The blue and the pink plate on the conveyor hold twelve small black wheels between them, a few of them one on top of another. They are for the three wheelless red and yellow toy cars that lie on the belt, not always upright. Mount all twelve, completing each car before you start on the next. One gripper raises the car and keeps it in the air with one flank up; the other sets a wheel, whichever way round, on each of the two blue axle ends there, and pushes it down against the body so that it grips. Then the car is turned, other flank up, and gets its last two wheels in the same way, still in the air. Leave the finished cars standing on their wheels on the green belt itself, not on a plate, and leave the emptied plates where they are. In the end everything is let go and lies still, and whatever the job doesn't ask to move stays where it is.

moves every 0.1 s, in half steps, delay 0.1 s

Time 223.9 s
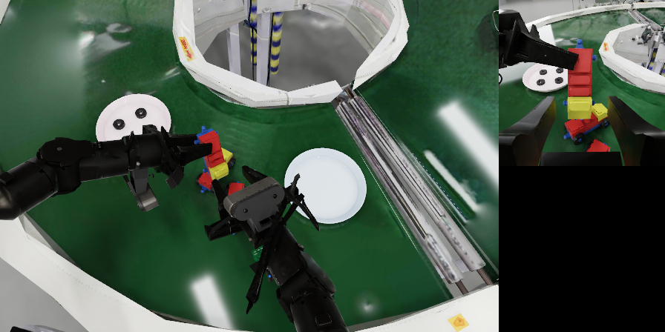C565 R486651315454531583412494453049 L480649331586540533550454426029

R494482508506500507500 L517492479491508490490
R494482508506500507500 L517492479492508492490
R493482506504500505500 L517492479492508492490
R493482506504498505500 L517492479492508492490
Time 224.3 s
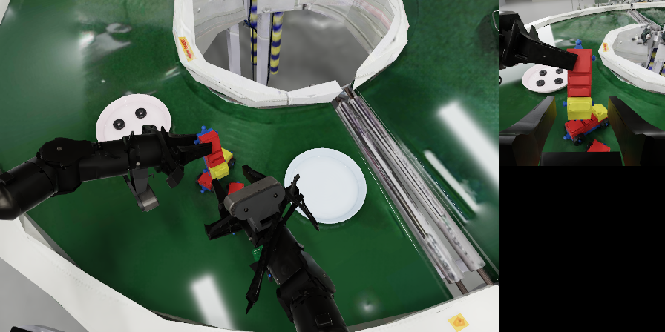C565 R486651315454531583412493453049 L480649331586540533550454427029

R493484506505498505500 L517492479492508492490
R493486504505498505500 L517492479492508492490
R495486505504500505500 L517492479492508492490
R495486505504500505500 L517492479492508492490
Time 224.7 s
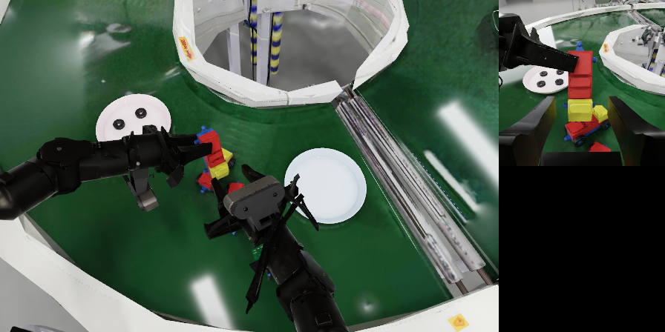C565 R485651315453530583412493453049 L480649331586540533550453427029

R495488505504500505500 L516494483494508493490
R495486505505500505500 L511494489496504495490
R495486505505500505500 L509496493
R495488504504500505500 L506496498
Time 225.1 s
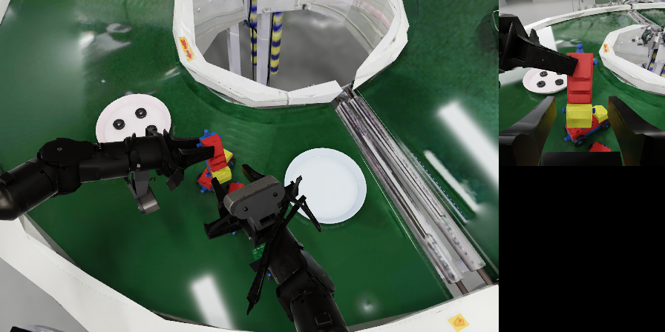C565 R486651315454530583412493453049 L481649329587539529547450427029

R493488504504498505500 L504498499
R493488504504498505500
R493488504505498503500
R493488504505498505500
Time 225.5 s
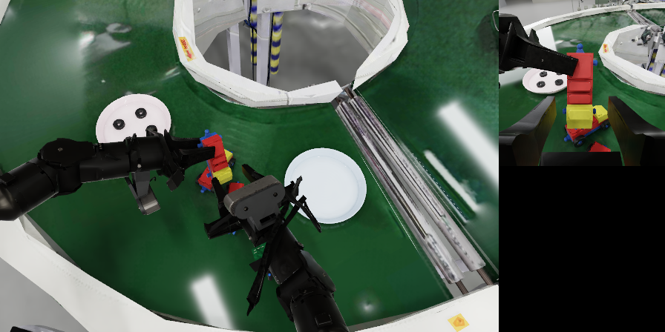C565 R486651315454530583412493453049 L482648329588538529546450427029

R493488504504498505500
R493486504504498505500
R495486504505500505500
R495486505505500505500
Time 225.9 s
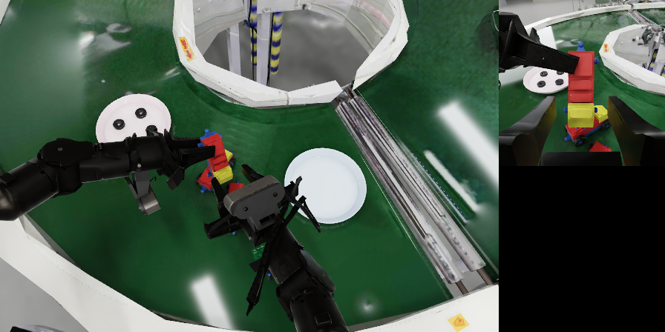C565 R485651315453530583412493453049 L482648329588538530546450427029

R495486504505500503500
R493488504
R493488504504498505500
R490490509504498505500
